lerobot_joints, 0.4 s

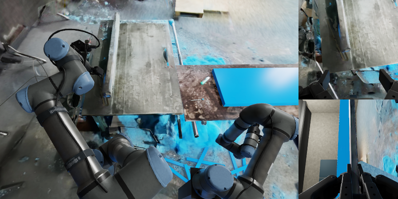R joints -121 -165 -112 96 94 89, 483 -721 666, 89 -45 -1, -1 0 -100, 13. L joints -46 -54 -111 -85 71 40, 375 360 1088, 46 -2 -89, 1 -100 2, 88. Camera -179 24 1732, 56 4 -83, 10 -99 2
{"right_j1.pos": -121.0, "right_j2.pos": -164.8, "right_j3.pos": -111.7, "right_j4.pos": 96.2, "right_j5.pos": 94.0, "right_j6.pos": 88.9, "right_grip.pos": 15, "left_j1.pos": -45.7, "left_j2.pos": -54.3, "left_j3.pos": -110.8, "left_j4.pos": -85.0, "left_j5.pos": 70.5, "left_j6.pos": 39.6, "left_grip.pos": 100}

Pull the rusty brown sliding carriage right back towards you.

{"right_j1.pos": -121.2, "right_j2.pos": -164.8, "right_j3.pos": -111.8, "right_j4.pos": 96.4, "right_j5.pos": 94.1, "right_j6.pos": 88.9, "right_grip.pos": 0, "left_j1.pos": -45.7, "left_j2.pos": -54.3, "left_j3.pos": -110.8, "left_j4.pos": -85.0, "left_j5.pos": 70.5, "left_j6.pos": 39.6, "left_grip.pos": 100}
